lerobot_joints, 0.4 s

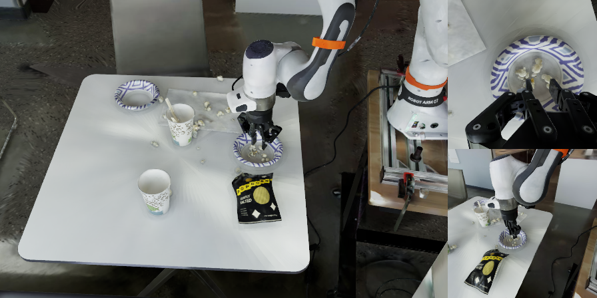R joints 7 21 18 -133 -12 149 -35, 454 224 52, -4 -2 -100, -93 35 3, 32. Camera 351 1224 1105, 14 -66 -73, -98 -20 0
{"j1.pos": 7.2, "j2.pos": 20.6, "j3.pos": 18.0, "j4.pos": -133.3, "j5.pos": -12.0, "j6.pos": 149.2, "j7.pos": -35.0, "grip.pos": 37}

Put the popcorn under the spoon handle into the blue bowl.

{"j1.pos": 5.9, "j2.pos": 25.9, "j3.pos": 23.5, "j4.pos": -120.4, "j5.pos": -14.9, "j6.pos": 135.4, "j7.pos": -61.8, "grip.pos": 31}
